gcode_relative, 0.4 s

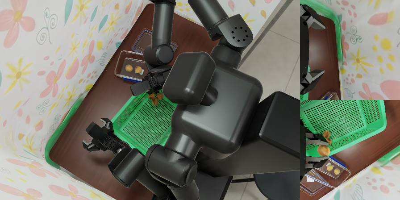R 245 -72 151, 35 4 -94, 77 -59 26, 35. L 352 222 201, 79 -13 -61, -16 -99 0, 107. Camera 43 299 1382, 12 -25 -96, -89 -46 0

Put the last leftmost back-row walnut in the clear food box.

T1 G91 G1 X27.0 Y-50.0 Z-6.4 A2.6 B4.0 C-1.5 S0.0
